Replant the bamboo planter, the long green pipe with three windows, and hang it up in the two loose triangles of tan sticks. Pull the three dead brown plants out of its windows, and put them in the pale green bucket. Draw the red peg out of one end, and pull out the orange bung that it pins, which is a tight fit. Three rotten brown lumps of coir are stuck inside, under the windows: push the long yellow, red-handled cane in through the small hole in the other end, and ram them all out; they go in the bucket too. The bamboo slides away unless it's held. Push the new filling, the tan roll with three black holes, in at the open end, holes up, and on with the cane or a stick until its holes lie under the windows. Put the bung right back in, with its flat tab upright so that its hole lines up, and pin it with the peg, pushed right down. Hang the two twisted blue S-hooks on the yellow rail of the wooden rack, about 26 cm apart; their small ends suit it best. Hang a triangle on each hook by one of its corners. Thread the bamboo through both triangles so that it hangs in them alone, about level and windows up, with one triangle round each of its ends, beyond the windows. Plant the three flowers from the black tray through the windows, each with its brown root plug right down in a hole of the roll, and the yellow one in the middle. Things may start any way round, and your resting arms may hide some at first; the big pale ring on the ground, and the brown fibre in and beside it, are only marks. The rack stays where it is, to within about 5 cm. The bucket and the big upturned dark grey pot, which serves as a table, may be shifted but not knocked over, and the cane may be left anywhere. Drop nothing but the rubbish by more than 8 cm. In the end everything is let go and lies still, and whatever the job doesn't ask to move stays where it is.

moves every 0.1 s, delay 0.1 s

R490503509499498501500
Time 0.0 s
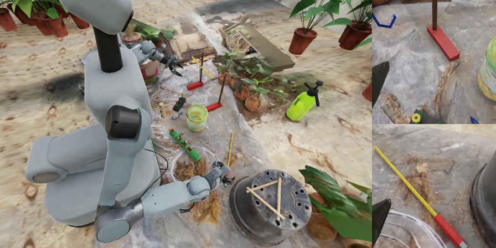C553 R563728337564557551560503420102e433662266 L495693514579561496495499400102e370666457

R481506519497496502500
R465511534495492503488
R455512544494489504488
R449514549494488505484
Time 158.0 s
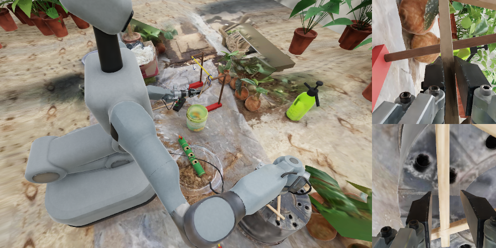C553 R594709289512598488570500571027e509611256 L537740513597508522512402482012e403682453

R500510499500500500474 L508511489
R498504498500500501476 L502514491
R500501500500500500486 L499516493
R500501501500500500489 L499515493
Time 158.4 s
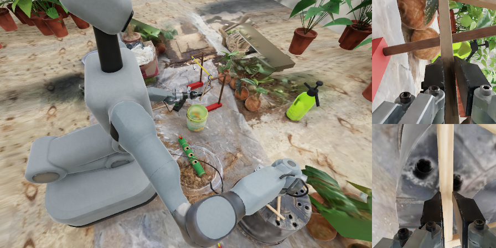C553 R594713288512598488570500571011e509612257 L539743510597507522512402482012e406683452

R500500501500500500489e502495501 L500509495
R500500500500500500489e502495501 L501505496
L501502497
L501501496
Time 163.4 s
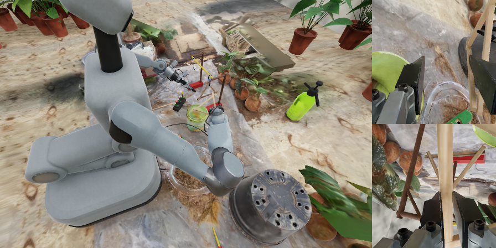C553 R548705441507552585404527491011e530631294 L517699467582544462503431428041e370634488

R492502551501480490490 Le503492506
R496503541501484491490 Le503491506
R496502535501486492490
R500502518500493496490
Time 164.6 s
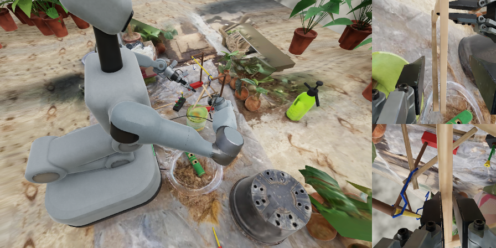C553 R542706464487551585418543462011e535632318 L517699467582544462503431428041e371632490

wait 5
L508504497501499502493
L516507494502498503493
L521506489501499502490
L522508488500499501493
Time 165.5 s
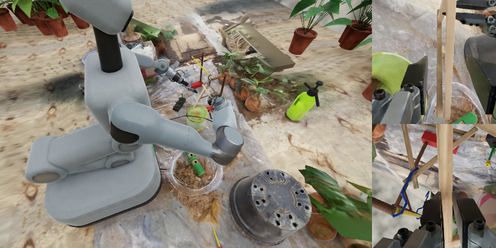C553 R542706464487551585418543462011e535632318 L520702466581547465507433426034e374636490

L520508492500499500493
L516508494e514513501
L509504498500500500472e509504503
L503502500500500500473
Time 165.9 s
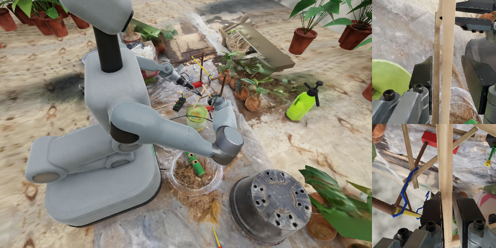C553 R542706464487551585418543462011e535632318 L527705462581548465508433426021e379643489

L501500502500500500484
L500500501500500500493
L500500501500500500493
L501500501500500500493
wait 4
R500501499500500500529
R500501499500500500529
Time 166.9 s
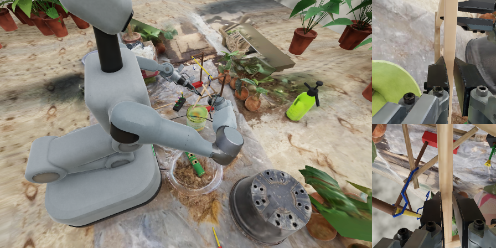C553 R542705464487551585418543462013e535632318 L528705463581548465508433426008e380643489

R500501499500500500524
R500500499500500500508
R500501499
R500501499
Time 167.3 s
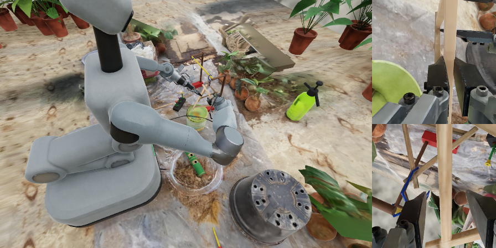C553 R542705464487551585418543462039e536632317 L528705463581548465508433426008e379643489

hold
R502494488
R504486477
R510483460499502500500 L490497508
R511483450499504501500 L480495516
R516494440499509503506 L465499532506500504493e485447517
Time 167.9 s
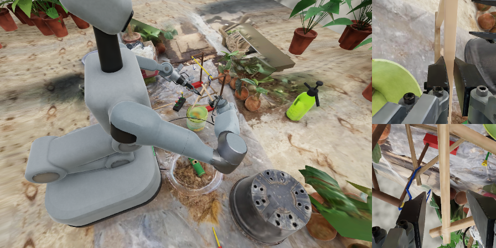C553 R545701452489552585417542463039e535628306 L525704465581547465508432427008e378639490

R518503437499512505506 L455503541510500507493e485431519
R519509435498514506507 L452506546512499508493
R519509435497514505505 L453509547513498509493
R519508435497513505507 L461512553515496507493
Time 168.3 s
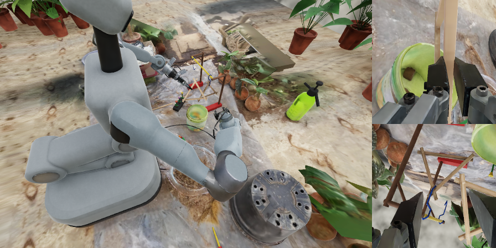C553 R554702429499553585410537476045e529624286 L510705480578557472513442420008e372619495

R519509435498513505505 L469513560517492505493
R521509434498514504506 L479518564518489503493
R520510434498514505500 L487519564519487501493
R520509436498513505506 L491522564520487501493e501512497
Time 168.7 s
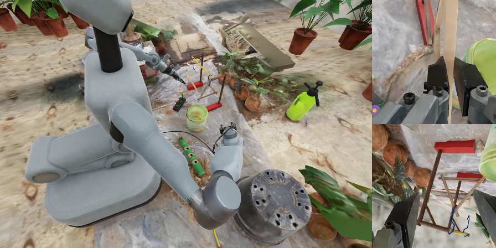C553 R564705398514556581405530496053e517619267 L497711507574567499528468409008e363619489

R520509436497513505505e471492471 L493523562520487501493e507516501
R515507452498510503505e477496480 L504521557517488500493
R511504468499507502500 L513519550513491500493
R505502486500503501500 L526513539508495500493
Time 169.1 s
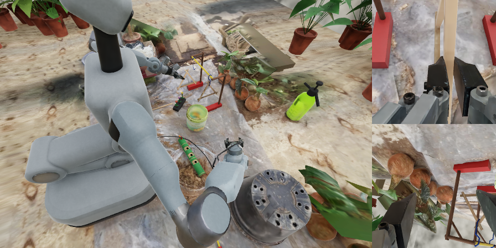C553 R571708376523560577404524510058e508615256 L497720531571563530544493410008e367625490

R503501495 L533510531504497500493
L538506526
L539506524
L532504520
